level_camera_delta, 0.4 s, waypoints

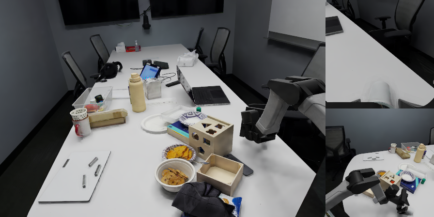R 398 594 889, 45 33 83, 88 3 -48, 67. Camera 618, -3 42 91, 100 8 0

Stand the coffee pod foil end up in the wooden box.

R500497501501500500499
